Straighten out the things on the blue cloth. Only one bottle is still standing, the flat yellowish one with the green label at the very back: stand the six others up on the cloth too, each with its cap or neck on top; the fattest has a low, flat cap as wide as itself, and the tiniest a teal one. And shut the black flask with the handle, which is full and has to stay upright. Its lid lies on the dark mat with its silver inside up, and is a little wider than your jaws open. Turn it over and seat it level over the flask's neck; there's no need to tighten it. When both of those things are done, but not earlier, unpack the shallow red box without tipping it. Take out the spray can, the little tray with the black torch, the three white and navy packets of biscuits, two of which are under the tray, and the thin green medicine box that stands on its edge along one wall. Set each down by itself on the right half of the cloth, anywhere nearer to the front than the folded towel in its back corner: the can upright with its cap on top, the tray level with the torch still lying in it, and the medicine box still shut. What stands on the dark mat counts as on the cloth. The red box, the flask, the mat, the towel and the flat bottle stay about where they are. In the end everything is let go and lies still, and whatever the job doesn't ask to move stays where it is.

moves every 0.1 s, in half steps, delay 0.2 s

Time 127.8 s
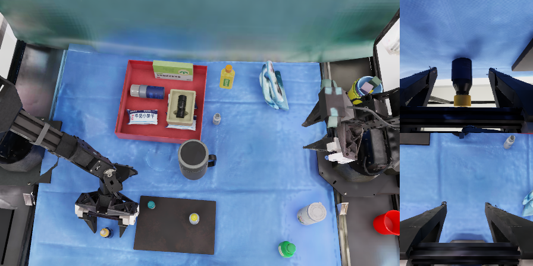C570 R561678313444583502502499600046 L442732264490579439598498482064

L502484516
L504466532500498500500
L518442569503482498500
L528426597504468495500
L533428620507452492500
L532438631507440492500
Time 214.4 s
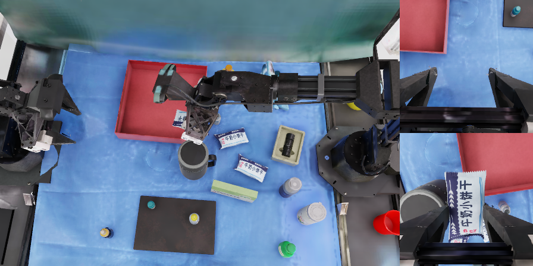C570 R499693325471596505527503596038 L432680319553585499496502400064

R561508366496512501500
R560522367494510499500
R560542374496510495500
R557554376497510492500
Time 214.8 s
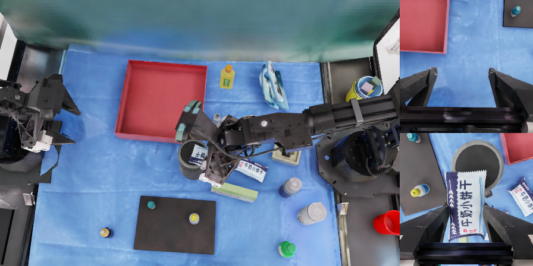C570 R509692300469595504535508593038 L432680319553585499496502400064

R557570386502510489500
R559590395505510486500
R555616413508510484500
R551630431509510486500
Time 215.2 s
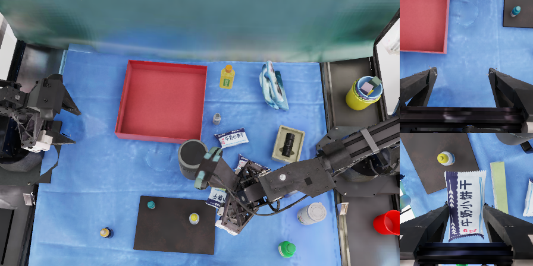C570 R519700277473596503543510590038 L432680319553585499496502400064

R538632461510510487500
R528624484511508492500
R518604504508506494500
R513586510506502495500
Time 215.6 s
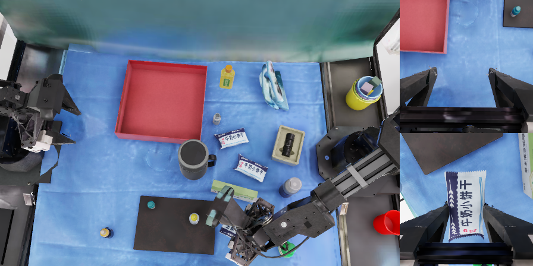C570 R528720264479598507548504587038 L432680319553585499496502400064

R510560513505502496500
R507544512505502496500
R507528512
R506520511
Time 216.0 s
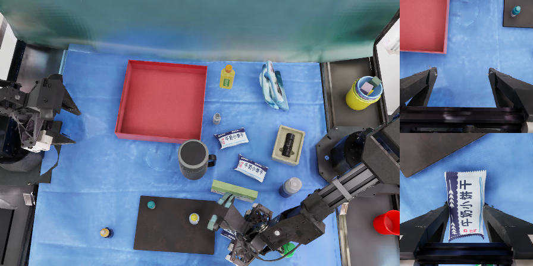C570 R529732263481598508550502586038 L432680319553585499496502400064

R506514511
R506514511
R506512511
R506512511
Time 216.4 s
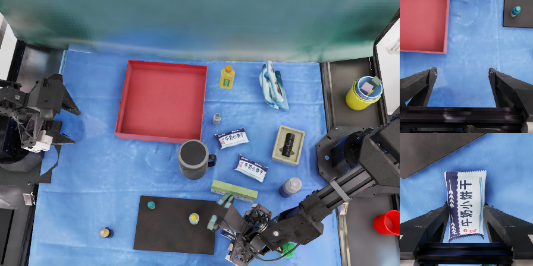C570 R529734264481598508550502586038 L432680319553585499496502400064

R504510509
R506508508
R506508508
R504506505
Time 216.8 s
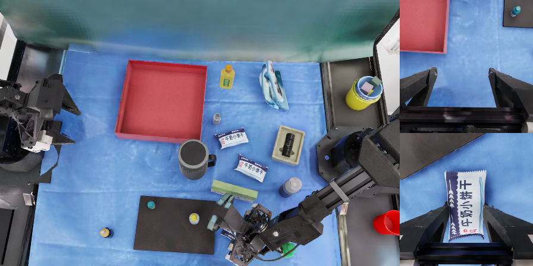C570 R529734264481598509550502586038 L432680319553585499496502400064

R504506505
R504506505502500499519
R504506505502500499519
R502504503502500499511
R496496498
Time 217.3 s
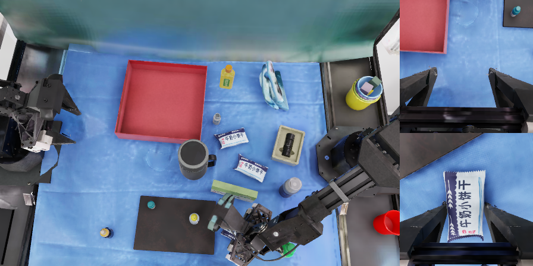C570 R530735265482598510550500587050 L432680319553585499496502400064

R496496498
R496496498
R498474497
R499452496
R505408504497494502500
R507372510494490505500
